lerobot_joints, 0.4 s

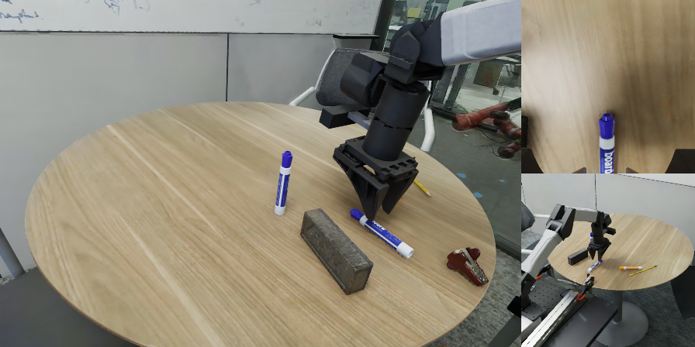R joints 1 151 128 -60 0 0, 487 3 45, 13 -1 -99, 1 -100 1, 40. Camera 268 403 334, 71 -50 -51, -53 -84 8
{"j1.pos": 0.6, "j2.pos": 151.3, "j3.pos": 128.4, "j4.pos": -59.8, "j5.pos": 0.4, "j6.pos": 0.2, "grip.pos": 54}

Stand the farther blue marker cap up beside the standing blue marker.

{"j1.pos": 0.6, "j2.pos": 155.6, "j3.pos": 129.7, "j4.pos": -60.4, "j5.pos": 0.5, "j6.pos": 0.1, "grip.pos": 54}
